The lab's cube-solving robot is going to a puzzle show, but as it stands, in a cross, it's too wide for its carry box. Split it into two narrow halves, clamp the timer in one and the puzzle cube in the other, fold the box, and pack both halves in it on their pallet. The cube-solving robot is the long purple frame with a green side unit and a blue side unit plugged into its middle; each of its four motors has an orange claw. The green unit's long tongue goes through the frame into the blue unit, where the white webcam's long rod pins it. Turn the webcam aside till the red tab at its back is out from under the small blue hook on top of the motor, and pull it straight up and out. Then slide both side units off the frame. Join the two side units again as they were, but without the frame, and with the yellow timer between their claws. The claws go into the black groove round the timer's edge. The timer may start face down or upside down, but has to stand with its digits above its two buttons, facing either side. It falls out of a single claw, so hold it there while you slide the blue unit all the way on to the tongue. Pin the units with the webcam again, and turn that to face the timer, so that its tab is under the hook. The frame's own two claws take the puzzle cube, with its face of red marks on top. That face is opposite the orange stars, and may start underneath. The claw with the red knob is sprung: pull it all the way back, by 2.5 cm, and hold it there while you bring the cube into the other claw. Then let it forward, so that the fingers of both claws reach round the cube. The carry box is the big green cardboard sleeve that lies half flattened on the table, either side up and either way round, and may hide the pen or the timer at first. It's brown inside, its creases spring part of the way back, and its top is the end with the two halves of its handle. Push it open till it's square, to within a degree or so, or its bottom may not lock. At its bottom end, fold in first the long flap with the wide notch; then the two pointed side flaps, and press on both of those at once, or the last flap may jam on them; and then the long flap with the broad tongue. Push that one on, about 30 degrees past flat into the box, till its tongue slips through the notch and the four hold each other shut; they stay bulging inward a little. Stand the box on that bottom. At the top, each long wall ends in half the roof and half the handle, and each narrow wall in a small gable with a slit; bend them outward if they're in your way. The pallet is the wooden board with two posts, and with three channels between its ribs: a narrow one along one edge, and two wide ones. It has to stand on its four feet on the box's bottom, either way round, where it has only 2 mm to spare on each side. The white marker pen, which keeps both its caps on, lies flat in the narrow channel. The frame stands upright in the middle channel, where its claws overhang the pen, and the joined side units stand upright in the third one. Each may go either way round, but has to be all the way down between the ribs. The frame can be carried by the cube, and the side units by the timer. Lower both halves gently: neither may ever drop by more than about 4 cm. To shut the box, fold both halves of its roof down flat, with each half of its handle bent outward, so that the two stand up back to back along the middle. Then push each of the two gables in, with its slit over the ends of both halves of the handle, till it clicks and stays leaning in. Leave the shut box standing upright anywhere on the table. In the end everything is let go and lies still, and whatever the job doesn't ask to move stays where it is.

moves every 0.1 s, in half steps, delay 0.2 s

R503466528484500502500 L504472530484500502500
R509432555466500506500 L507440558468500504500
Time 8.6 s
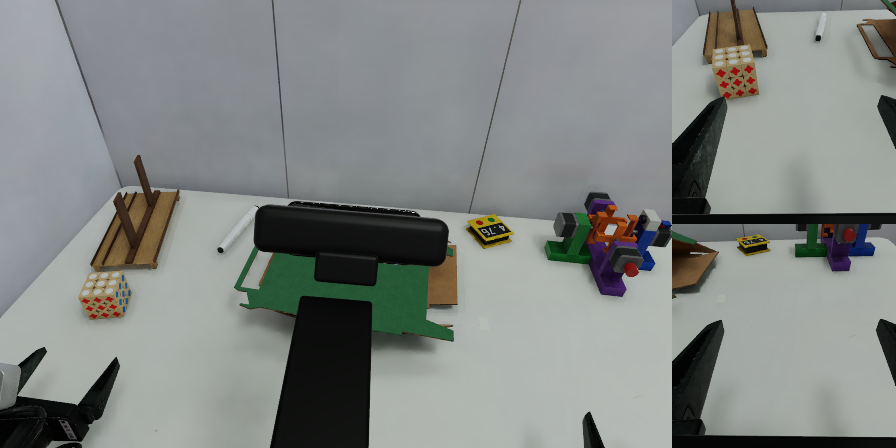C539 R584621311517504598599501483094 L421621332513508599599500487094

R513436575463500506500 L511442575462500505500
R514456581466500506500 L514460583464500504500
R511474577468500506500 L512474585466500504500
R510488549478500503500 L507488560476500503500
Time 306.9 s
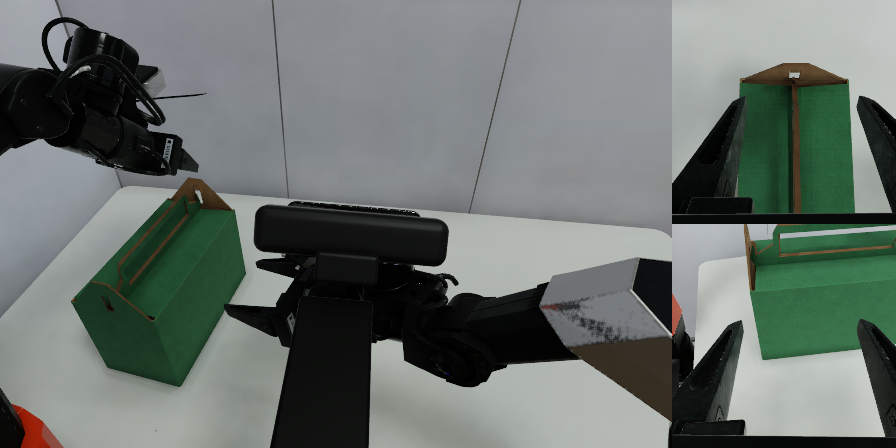C539 R475597341409519537538501593070 L442585389517569570597500476068

L502482502506500499500
L502484502506500497500
L502484502508502497500
L502484502506502499500
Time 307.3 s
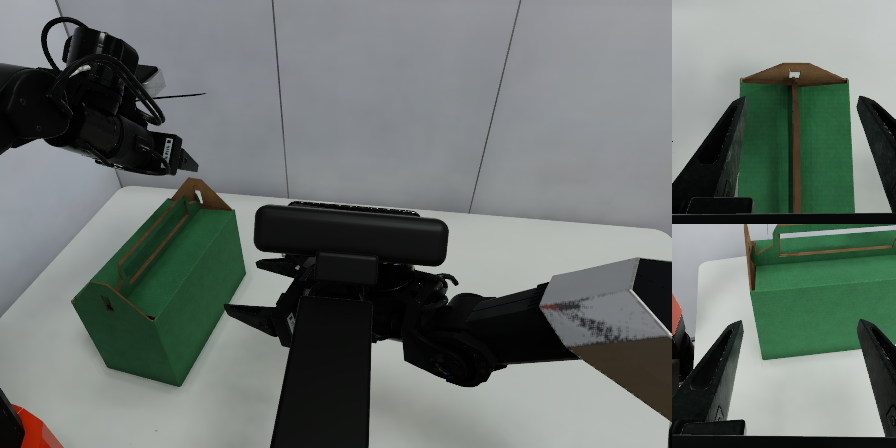C539 R475597341409519537538501593070 L442585389517569570597500476068

L500484502506500499500
L500484502506500499500
L500484502508500497500
L502484502506500497500
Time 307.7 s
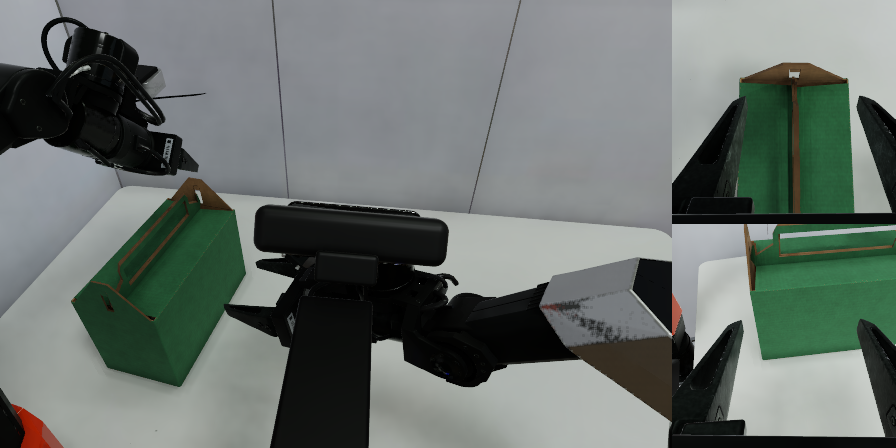C539 R475597341409519537538501593070 L442585389518569570597500476068

L500484502506500499500
L500484502506500499500
L502482504508502499500
L502482502508502499500
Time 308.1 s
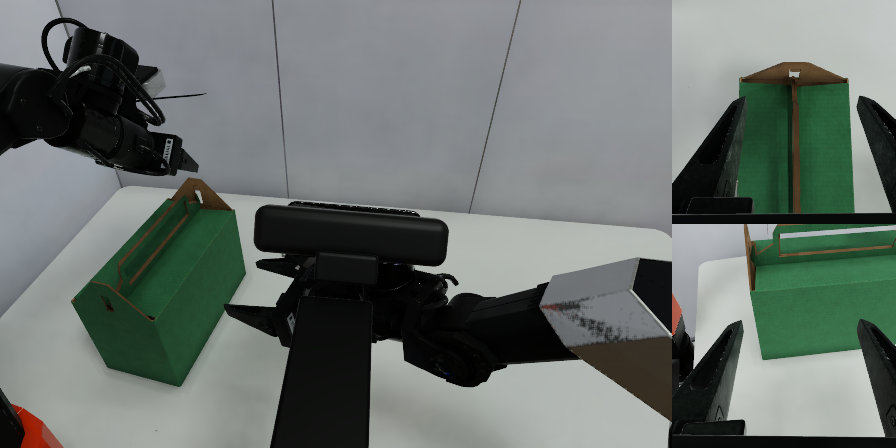C539 R475597341409519537538501593070 L442585389518570570597500476068

R471504493500500500494 L503500510506500497494
R442510489500500500494 L504516520504500498494
R421516483500500500488 L505528522500500500488
R446516490500500498488 L504514516502502500488
R446512490500500500488 L504514516504502500488
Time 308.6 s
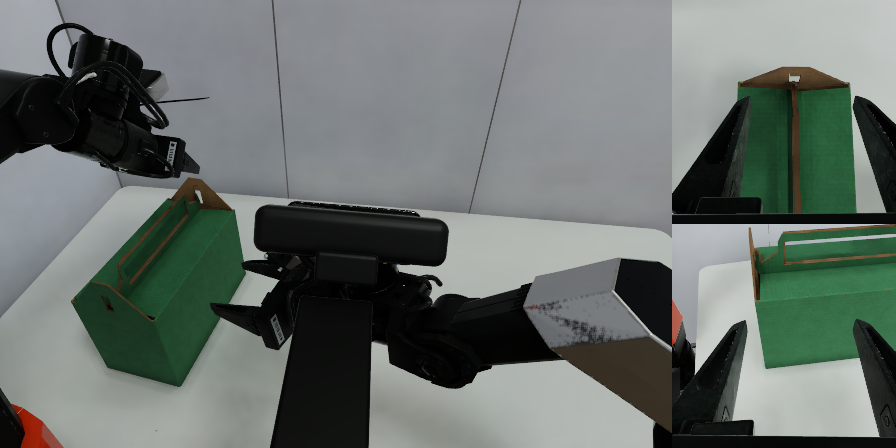C539 R469597340409518538538500592063 L443587390518569570597499476061

R436510489500502500488 L504516516504500500488
R421510481500500502488 L504524516502500500488
R446516486500500498488 L503512512504500500488
R447514492500500498488 L501514510506500499488
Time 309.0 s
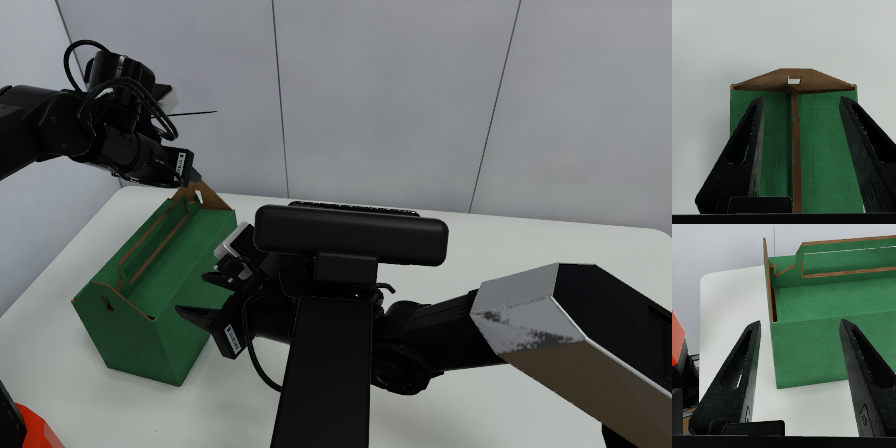C539 R460598338410518539539500592047 L444592392518570569597499476046

R437510493500500500488 L501516508508502497491
R430506490500500502488 L500520504506502497495
R431514496500498498488 L498516502506500499500
R436508508500498500488 L500512502508500499500
